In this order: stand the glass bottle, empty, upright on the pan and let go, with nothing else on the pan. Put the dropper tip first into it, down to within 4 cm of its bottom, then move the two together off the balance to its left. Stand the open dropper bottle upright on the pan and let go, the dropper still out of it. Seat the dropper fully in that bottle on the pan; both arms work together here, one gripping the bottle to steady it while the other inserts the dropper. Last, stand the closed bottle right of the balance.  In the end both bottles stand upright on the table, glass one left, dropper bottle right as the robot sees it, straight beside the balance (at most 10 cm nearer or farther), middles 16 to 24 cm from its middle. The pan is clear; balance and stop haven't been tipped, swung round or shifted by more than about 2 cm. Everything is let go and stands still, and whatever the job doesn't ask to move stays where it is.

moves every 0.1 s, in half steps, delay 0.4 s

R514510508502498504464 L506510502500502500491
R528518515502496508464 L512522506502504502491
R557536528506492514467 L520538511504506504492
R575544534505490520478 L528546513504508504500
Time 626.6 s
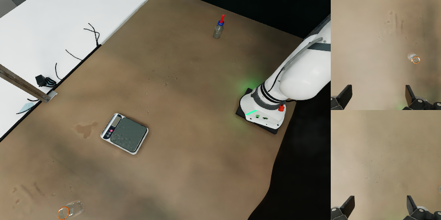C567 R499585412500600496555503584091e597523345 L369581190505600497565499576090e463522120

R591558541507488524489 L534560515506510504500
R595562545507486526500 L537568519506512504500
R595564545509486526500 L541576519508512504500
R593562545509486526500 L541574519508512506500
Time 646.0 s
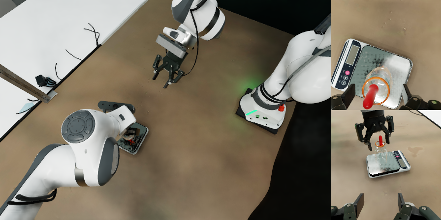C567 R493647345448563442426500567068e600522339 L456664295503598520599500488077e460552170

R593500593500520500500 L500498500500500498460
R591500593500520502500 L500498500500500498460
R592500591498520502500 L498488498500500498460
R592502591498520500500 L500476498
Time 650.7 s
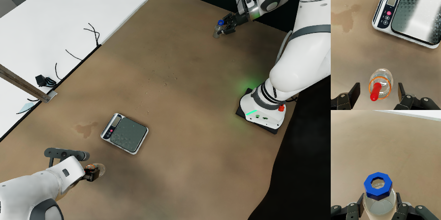C567 R580680464422562502503500600055e598548391 L423664256503598521599500488068e452535147

R500480498 L502500494
R500458498 L502500490502500500500
R486440484500496500490 L500500488
R477442469500494500490 L500500490
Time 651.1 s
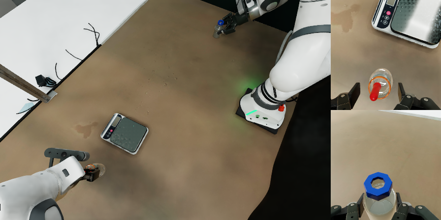C567 R580680464422562502503500600055e598547390 L423664255503598521599499488068e452535147

R452466435500488500490 L500500496502500500477
R436478416500484500490 L502500500502500500477
R425488398500480500490 L500500500502500500480
R423492398502480500490 L500500500502500500490
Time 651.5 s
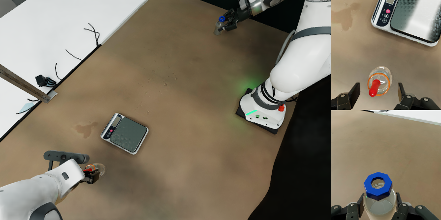C567 R578672461422563501501500600055e599542385 L423664254503598521599499488068e452534146

R423496396502480502490
R423496396502480500490
R421494400500480500490
R419494398500480500490
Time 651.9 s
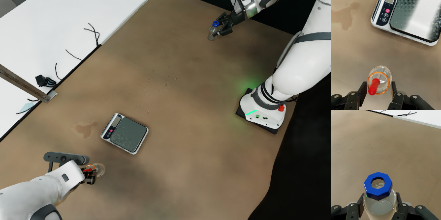C567 R562668440423563489486500599055e598533373 L423664253503597522599499488045e453534145

R421496400500480500490
R423496400502482500490
R419494400502482502490
R419496398500480502490
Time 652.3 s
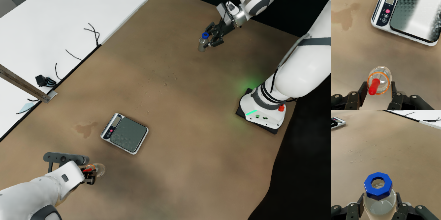C567 R546668417426563476470500595055e598528364 L423664253503597522599499488045e453534145

R419498400500480502490
R419496402502482500490
R419494400502482500490
R417494398500480500490
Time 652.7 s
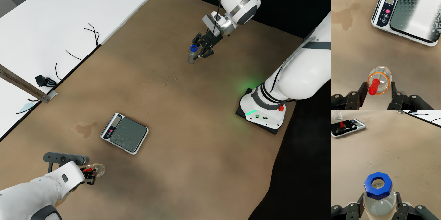C567 R531668398430563466457500590055e597526357 L423664253503597523599500488045e453534145

R417496400500480502490
R417498404500482502490
R417500402500482500490
R415500402500480500490
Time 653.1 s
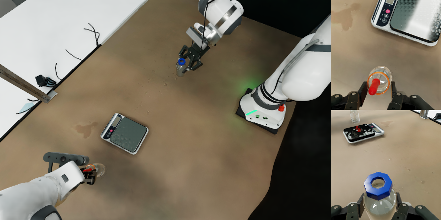C567 R515668375436563456443500582055e593526351 L423664253503597523599500488045e453534145

R413498400500480500490
R415498402500482500490
R415498402500482500490
R413498400498480500490
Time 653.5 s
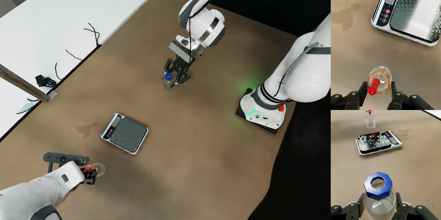C567 R498667353444563446431500572055e586527346 L423664253503597523599500488045e453534145

R413500400498480500490e448530497
R415500402500480500490e448532497
R417498404500480502490
R417496402500480500490
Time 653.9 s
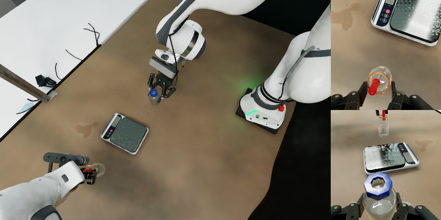C567 R482667330453563438420500561055e577531342 L423664253503597523599500488045e453534145

R424504412500484500490
R430506422500486500490
R453514451498490500490
R465520471498492500490
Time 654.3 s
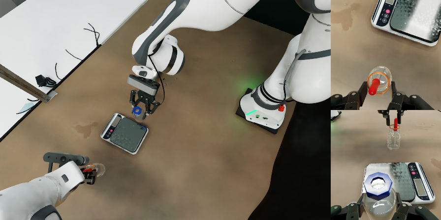C567 R465667309463563431412499547055e566537340 L423664253503597523599500488045e453534145

R482518490
R492514496
R500500500
hold
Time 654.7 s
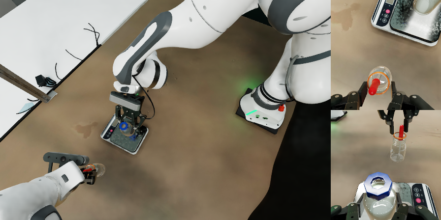C567 R454670294470563428408500538055e557544337 L423664253503597523599500488045e453534145

hold
hold
R500500500500500500536 L494500500506500500500
R500500500500500500536 L490498502512500498500
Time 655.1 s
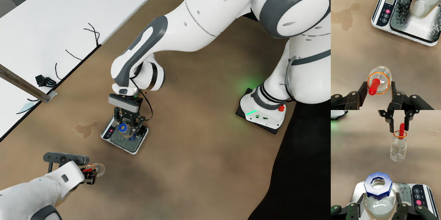C567 R453672293471563428407500537055e555547337 L423664253503597523599500488045e452534145

R500500500500500500536 L488500498514500498460
R500500500500500500527 L492500498510500498460
R498500502500500500517 L500498502504500500460
R498500502500500500507 L502498502502502500468
L502500502500500500478
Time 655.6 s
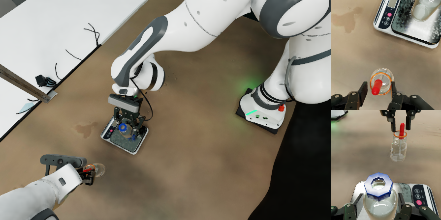C567 R453672293471563428407500537068e555547337 L422664253504596528599500488044e452534144

L498502500500500500487
L500502500500500500490
L500500500500500500491
L500478500500500500492
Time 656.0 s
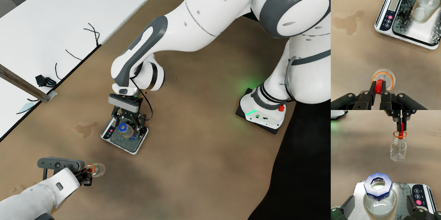C567 R453672293471563428407500537091e555547337 L421664253504595531599500487012e451533143

L502456498500500500492
L506418496
L508400492
L508392492
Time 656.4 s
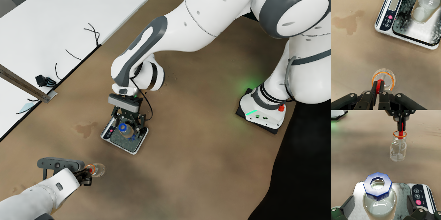C567 R453672293471563428407500537091e555547337 L421664253504595531599500488009e452533142

L506394492
L506414498
L506434502
L521458527496500498492
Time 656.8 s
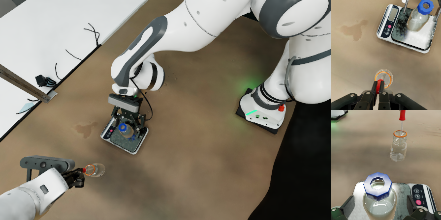C567 R453672293471563428407500537091e555547337 L422647253503595532599501488009e459528136

L535466547
L558478580494500500492
L567492596492500502492
L575502608490500502492
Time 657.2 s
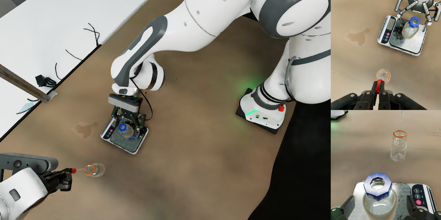C567 R453672293471563428407500537091e555547337 L424629254504595531599500488009e465525131

L573500608490500502492
R500500500500500500460 L561498594492500502492
R500500500500500500460 L552498583492498502492
R500500500500500500460 L534498559
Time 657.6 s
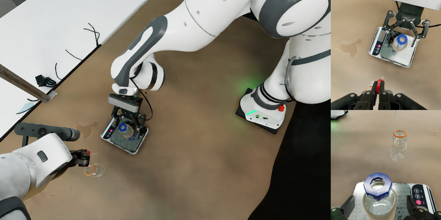C567 R453672293471563428407500537091e555547337 L436626270504596527599500487009e462528138

R500500500500500500460 L525498545
R500500500500500500460 L513498524
R500500500500500500460 L509498518496500500492
R500500500500500500460 L504500510
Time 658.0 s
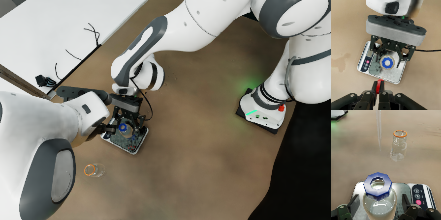C567 R453672293471563428407500537066e555547337 L451627290503598522599500487009e458538154

R500500500500500500460 L500500506
R500500498
R500500498
R500500500
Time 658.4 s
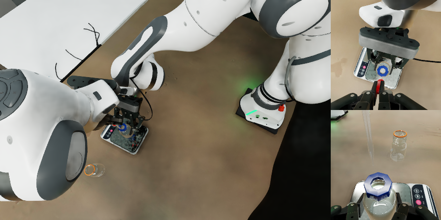C567 R453672293471563428407500537055e555547337 L453626294504598520599499487009e458542159

R500500500
L502506510502500502492
R500502500 L501512520
L503524520
L500530514502500502492
L498544506
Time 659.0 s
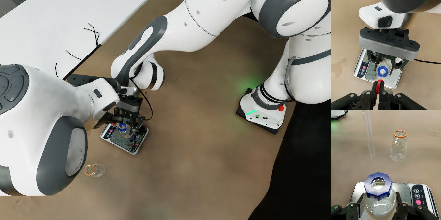C567 R453672293471563428407500537055e555547337 L453626294503598520599500487009e458543161

L500558502
L500568502
L500568504
L500554502
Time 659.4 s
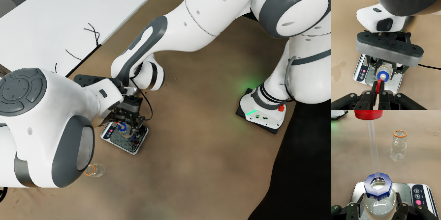C567 R453672293471563428407500537055e555547337 L454632297502598521599501487009e457545163

L500542502
L498528502
L500520502
L500510502
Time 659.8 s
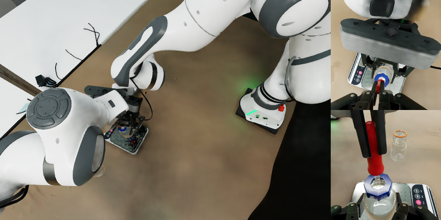C567 R453672293471563428407500537055e555547337 L454645297502598521599501487009e456548165

L500504502
hold
hold
hold
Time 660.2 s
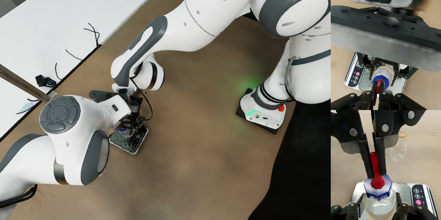C567 R453672293471563428407500537055e555547337 L454650297502598522599501487009e456550166

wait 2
L500502502500500500533
L500502500500500500533
L500502500500500500531
L500498500500500500522
L500478496498500500513
L500462490
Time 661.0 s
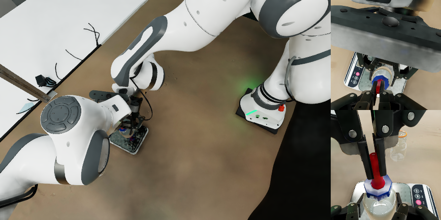C567 R453672293471562428407500537055e555547337 L454651297502598522599501487019e456550167

L500434484
L501420478
R502490502 L501424476
R504478504 L503434478
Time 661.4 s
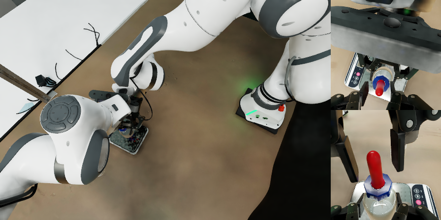C567 R453672293471562428407500537055e555547337 L454649297501598521599501488041e456549166

R513470528 L502456484
R525468551 L500468488
R542478583 L502480492
R549488599 L504484494
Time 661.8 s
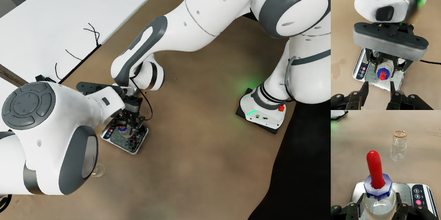C567 R453671293471563428407500537055e556546338 L453633294501598521599502488041e458543161

R555492612 L504492494
R555492614496498500490 L500496496
R553500606
R547506597
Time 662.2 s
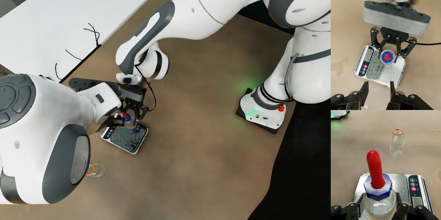C567 R459668309471563428407500537055e561542342 L453627292501598521599502488041e459540158

R534522569 L502500496
R523532545 L502500496
R509540518
R502538508
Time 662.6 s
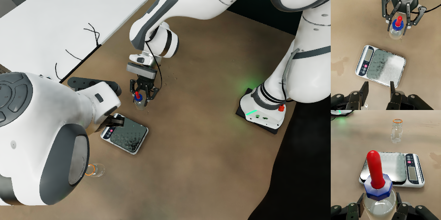C567 R469669330471562427407501537055e564541349 L453626292501598521599502488041e459540158

R496524502
R496516500
R496502500
hold
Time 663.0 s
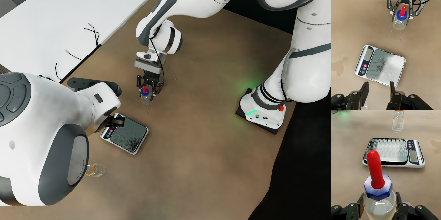C567 R474678338472562427407501536055e562544353 L453626292502598521599501487041e459540158

hold
hold
R500502500500500500536
R500502500500500500536
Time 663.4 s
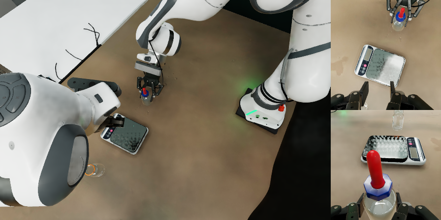C567 R473680338472562426407501536055e560546354 L453626291502598521599501487041e459540157

R500502500500500500536
R498498500500500500527
R505480518500500502517
R513468532498500500507
R527454551
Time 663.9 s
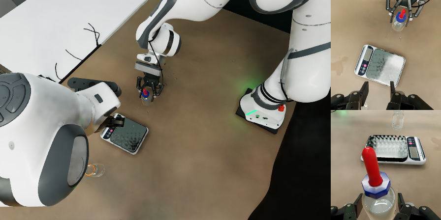C567 R473681338472562427407501536073e560546354 L453626291502598521599501487041e459540157

R528450557
R525458545
R519468531
R514484516
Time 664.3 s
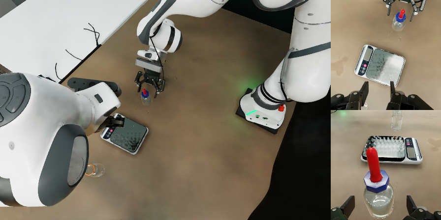C567 R474676343471561426407500537090e562544355 L453626291502598521599501487041e459540157

R510488512
R506492506
R504496502
R504498498
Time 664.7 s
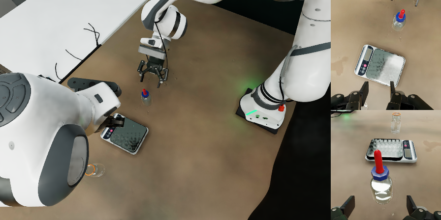C567 R478669352471561426407500537090e567541356 L453626291502598521599501487041e459540157

R504498498
hold
hold
hold
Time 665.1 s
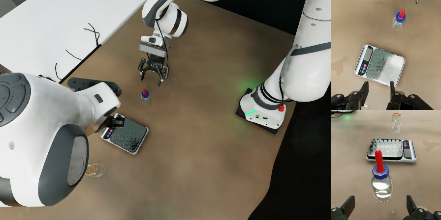C567 R479668353472561426407501536090e567540357 L453626291502598521599501487041e459540157

hold
hold
hold
hold
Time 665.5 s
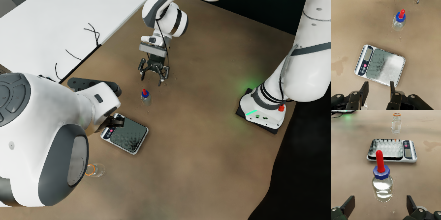C567 R479667353472561426407501536090e568540357 L453626291502598521599501487041e459540157

hold
hold
hold
hold
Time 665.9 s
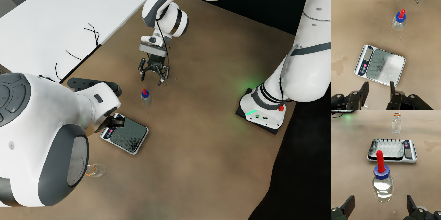C567 R479667353472561426407501536090e568540356 L453626291502598521599501487041e459540157

hold
hold
hold
hold
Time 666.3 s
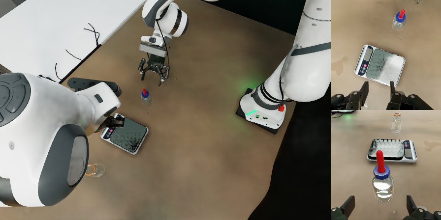C567 R479667353472561426407501536090e568540356 L453626291502598521599501487041e459540157

done
